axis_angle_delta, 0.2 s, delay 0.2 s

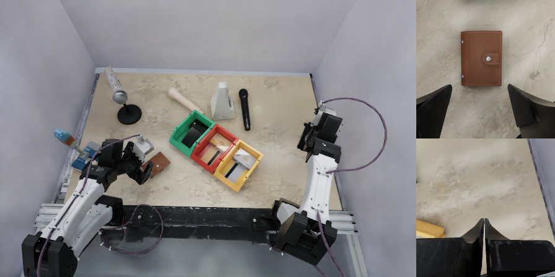R 258 -398 168, 65 -20 -73, -31 -95 -2, 3. L 187 219 62, 50 -48 -72, -69 -72 0, 86. Camera -164 -41 950, 48 1 -88, 2 -100 1

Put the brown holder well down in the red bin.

right position: 0.9 0.2 1.9; rotation: -0.46 -0.77 0.44 4.6; gripper: 0.2
left position: -0.2 0.1 -0.1; rotation: 0.85 0.32 -0.42 0.7; gripper: 8.6
